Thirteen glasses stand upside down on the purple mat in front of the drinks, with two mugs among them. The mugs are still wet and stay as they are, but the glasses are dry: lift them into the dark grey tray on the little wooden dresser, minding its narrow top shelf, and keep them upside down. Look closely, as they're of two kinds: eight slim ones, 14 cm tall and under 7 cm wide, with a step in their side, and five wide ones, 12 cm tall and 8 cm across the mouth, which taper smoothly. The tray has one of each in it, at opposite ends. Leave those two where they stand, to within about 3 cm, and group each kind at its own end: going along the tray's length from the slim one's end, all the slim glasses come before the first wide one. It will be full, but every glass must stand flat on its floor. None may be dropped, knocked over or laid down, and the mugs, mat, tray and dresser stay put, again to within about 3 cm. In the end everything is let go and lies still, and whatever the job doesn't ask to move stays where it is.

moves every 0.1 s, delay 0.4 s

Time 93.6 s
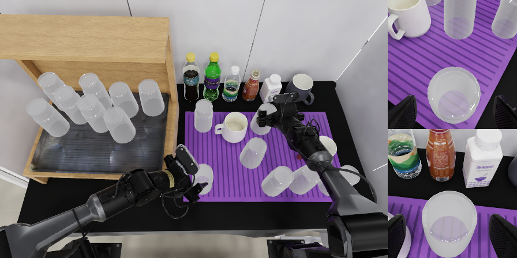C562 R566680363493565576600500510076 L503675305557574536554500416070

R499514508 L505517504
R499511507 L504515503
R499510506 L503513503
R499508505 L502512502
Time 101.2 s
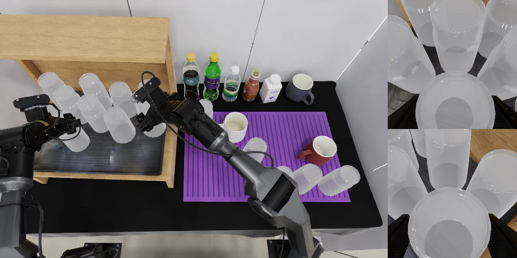C562 R465656349444568548565500576066 L405655339487578562598501520060

R500480501504501504490 L498485506506499500490
R500480500504500504490 L498487505505500500490
R500482500503500503490 L499491503503500500490
R500486500503500502490 L500495502
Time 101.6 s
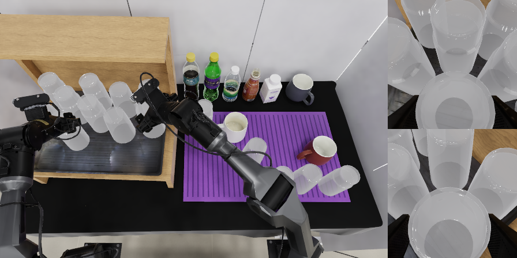C562 R465657349445569547565500576066 L405655339486577562598501520060

R500493500 L501498501
hold
hold
R500502501
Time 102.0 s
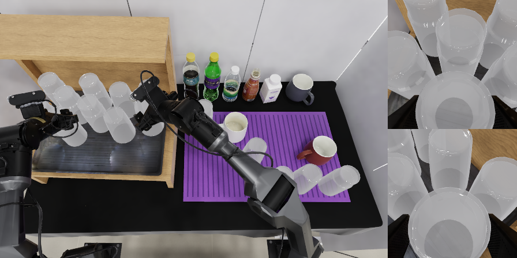C562 R464653349443566549565500576066 L404652340485574565598501521060

R500502500
hold
R500502500
hold
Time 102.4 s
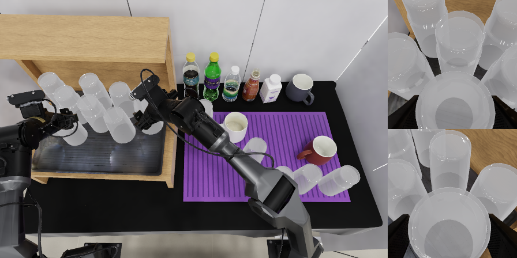C562 R464652349442565550565500576066 L404652341486574566598500521060

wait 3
R498510501 L498505502
R496516501 L497509503
R495519501 L497511504
R495516500 L497513503500500500490
R496511501 L498512503
R497505501 L498509501
R498504500 L499508501
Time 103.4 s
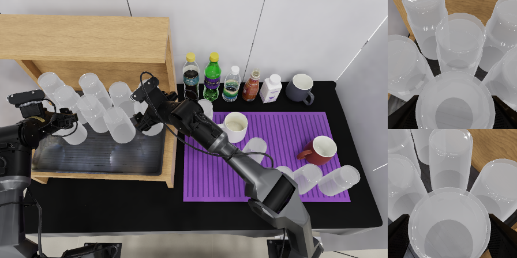C562 R464656349443565550565499576066 L404652341486573566598500521060

R499505500 L499508500
R499508500 L499509500
R500507500500501501490 L499510500
R500505500 L500510500
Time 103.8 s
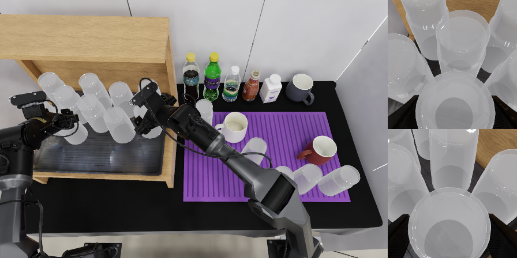C562 R462660350443565550565499576066 L403654342486573567598500521060

R500502500 L500508499
L500506499
L500505499
L500504499
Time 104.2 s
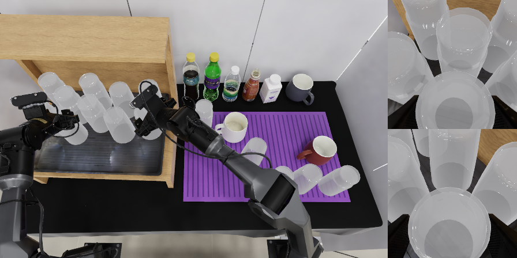C562 R462662350443565550565500576066 L403656343486573567598500521060

L500504499
L500504499
L500503499
hold
hold
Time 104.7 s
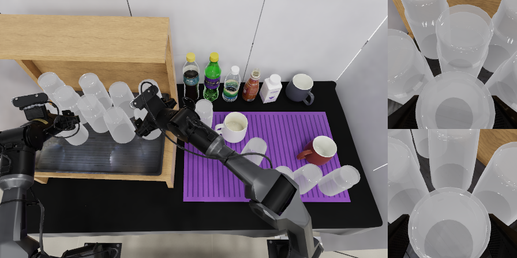C562 R462662350442565550566500575066 L403656343486573567598500521060

hold
R500501500499500500514 L500501500500499499514
R500501500499500500511 L500500500500499499511
R500501500500500500508 L500501500500500500508
R500503500 L501503498
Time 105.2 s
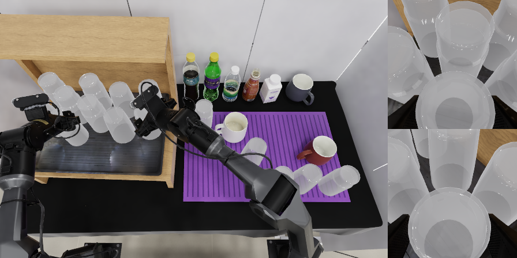C562 R462662350442564550566500575066 L403657343486573566598500521060

R500504500 L501503497
R501505499 L501503497
R504500496 L501496495
R507495494 L502490491
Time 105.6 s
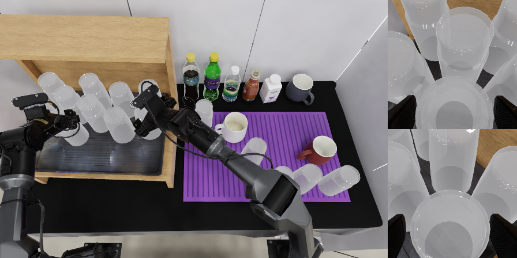C562 R462661350442563551566500575076 L402656343485572568598500521070

R515491488 L504478488
R521490483 L505469486
R528495479 L512466485499502500500
R531498479 L518466484499504500500
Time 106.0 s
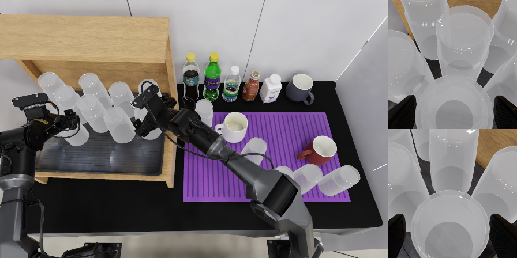C562 R462661349442563551566500575076 L403656343486573567598500521070

R532502480499501499500 L529476486498508500500
R533504481 L536485487498511501500
R535506484 L541496489499514501500
R537507486499502499500 L542502490499515501500
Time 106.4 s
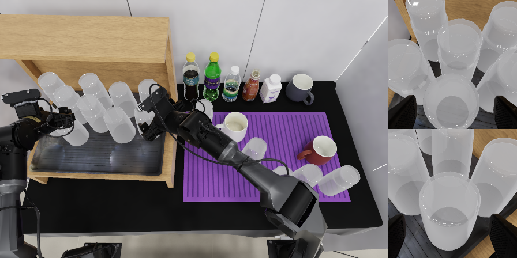C562 R469657343442564550566500575076 L405646339487572568598499520070

R537507488499503499500 L543507491499515501500
R538507489499504499500 L543511492499515501500
R539506491499505500500 L542513493500515501500
R539506492499506500500 L541512494501515501500
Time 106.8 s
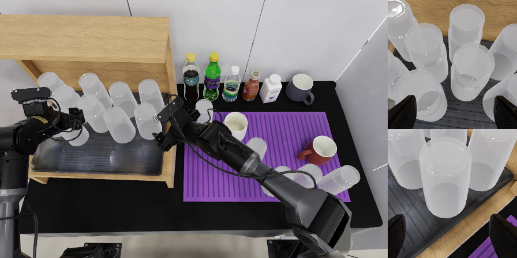C562 R481658336443565550566500575076 L417641336496572569600499507070

R539505494499506499500 L541512495502515501500
R540505495499507499500 L541512496502515501500
R540506495499507499500 L542512496502515500500
R541507494499508499500 L542512496503515500500
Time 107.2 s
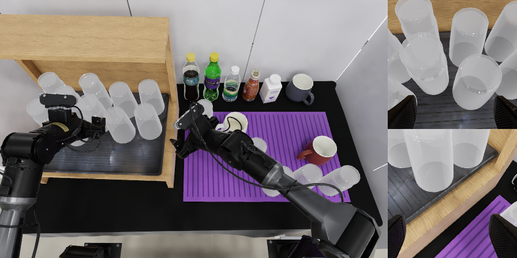C562 R493659332446566552569500572076 L432644333508573567599499488070

R541507494499508499500 L542513496503515500500
R540507494498508499500 L542513496502515501500
R540507493498508499500 L543513496502515501500
R540508491498508498500 L543515496501514501500
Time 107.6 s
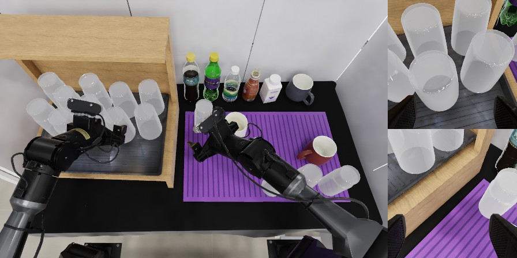C562 R506659330450566556574500567076 L446649331520572566596499472070

R541510489497509498500 L544515496501514501500
R541511488496509498500 L544515495501514501500
R541512488496509498500 L544512494502514500500
R540512487496510498500 L544510494502514500500
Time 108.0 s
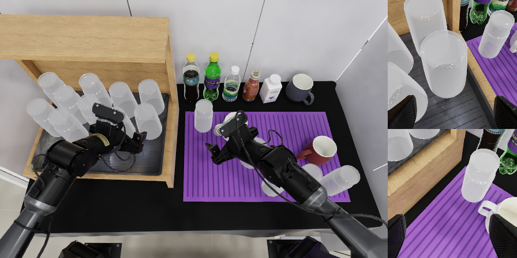C562 R519660328455566560580500560076 L460652330532570564590499456070

R540512487496510498500 L545506492502513500500
R540512487496511498500 L545503490501513500500
R540511488496512498500 L546498489502513499500
R540511487496512498500 L545495489502512499500
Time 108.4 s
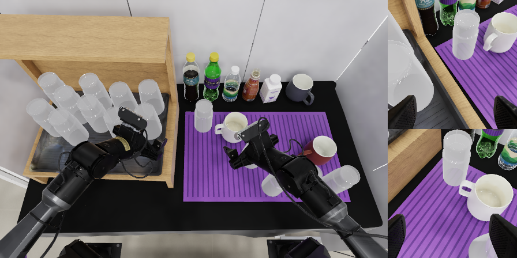C562 R533661324462567564586500551076 L474655328542569559582499443070

R541511488496513498500 L546496489502512499500
R541512488495514498500 L546498489502511499500
R541512488495515499500 L545500489502511499500
R541512487495516499500 L545501489502511499500
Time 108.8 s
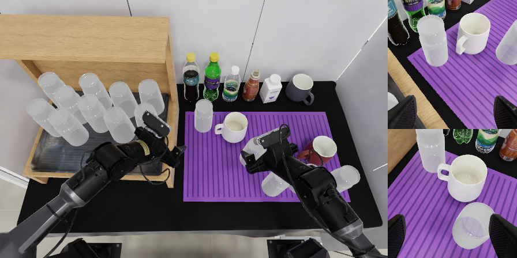C562 R545662321470568567591500541076 L488657324550569552573500431070

R540512487496516499500 L545502489502510499500
R540512487496517500500 L546503489502510499500
R540512487496517500500 L546503489502509498500
R540512487496518500500 L546503489502509498500
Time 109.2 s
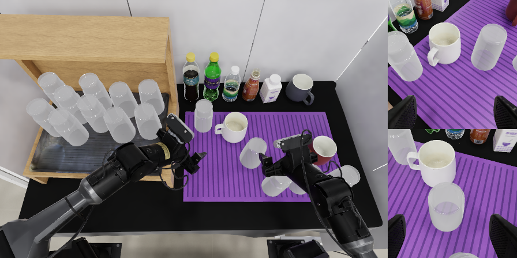C562 R559664318482570570597500525076 L503657320557568546563499423070

R538512486496518500500 L546503488502509498500
R538512486496518500500 L546504488502509499500
R538512486496519501500 L546505488502508499500
R538512486496519501500 L546506487502508499500
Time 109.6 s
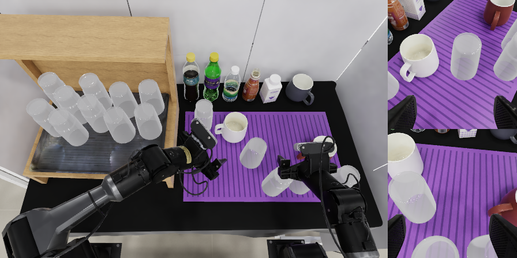C562 R573666315497570571600500505076 L517658317562567540555499416070

R536511486496519501500 L545508487502507498500
R535511486496518501500 L544509488502507498500
R536510486497519502500 L543512489502506499500
R537511486497519501500 L543514489501506499500
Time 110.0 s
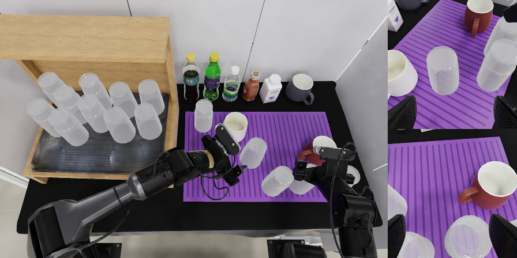C562 R586667311512571569599500484076 L532660313566566535547499412070

R534512488498517502500 L539516489501506499500
R530511491499515502500 L534514491501505499500
R526510493499512501500 L528512492501504499500
R516510497498507501500 L519506494501503499500
